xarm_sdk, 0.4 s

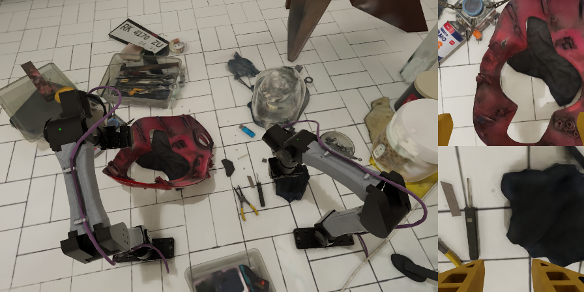R 205 -177 125, 11 0 -99, 7 -100 1, 33. L 274 359 310, 46 1 -89, 3 -100 0, 93. Camera -164 49 984, 50 -2 -87, -7 -100 -2
right.set_servo_cartesian([205.4, -177.5, 125.2, 179.4, -6.2, 3.9])
right.set_gripper_position(299)
left.set_servo_cartesian([273.9, 359.2, 309.9, 179.9, -27.7, 1.9])
left.set_gripper_position(850)

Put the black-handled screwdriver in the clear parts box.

right.set_servo_cartesian([193.9, -142.7, 85.8, 179.2, -2.0, 2.0])
right.set_gripper_position(290)
